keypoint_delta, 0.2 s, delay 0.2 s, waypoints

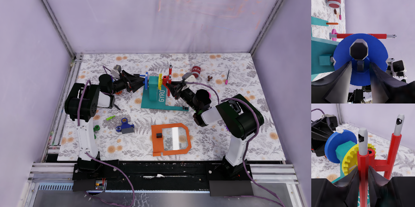R 57 784 583, -68 -15 72, 73 0 69, 14. L -81 819 626, 84 2 54, 1 -100 2, 27. Camera 965, -1 86 51, 100 1 0

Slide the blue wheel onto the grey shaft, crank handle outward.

R502501501507500507486500488 L508501498499525499500471501
